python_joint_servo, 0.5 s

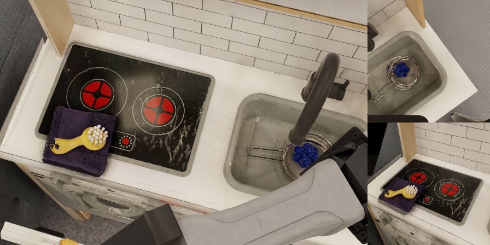R joints -50 119 100 -48 -7 -13, 303 -337 150, 34 -21 -92, -57 -82 -3, 74. Camera 84 -164 916, 34 10 -93, 27 -96 0
arm.servo_j([-0.866, 2.074, 1.742, -0.840, -0.128, -0.221])
arm.gripper.move(0.074)

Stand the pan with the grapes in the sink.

arm.servo_j([-0.866, 2.074, 1.748, -0.841, -0.128, -0.221])
